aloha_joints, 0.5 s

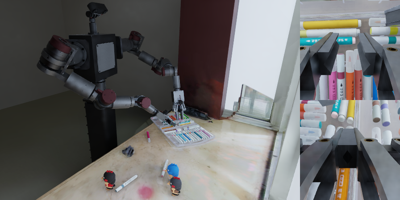R joints 145 -105 -137 -33 24 31 12, 461 118 34, 53 55 -64, 72 -69 0, 0. L joints 30 71 -16 -70 -59 64 -14, 492 191 55, 20 -23 -95, -78 -62 -1, 25. Camera 744 -1148 687, -32 88 -34, 94 34 0
[0.520, 1.243, -0.284, -1.220, -1.027, 1.121, -0.247, 0.30, 2.534, -1.824, -2.385, -0.568, 0.421, 0.536, 0.203, 0.00]

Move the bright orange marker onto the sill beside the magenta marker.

[0.712, 1.078, -0.345, -1.454, -0.826, 0.924, -0.335, 0.30, 2.527, -1.818, -2.389, -0.571, 0.426, 0.525, 0.198, 0.00]
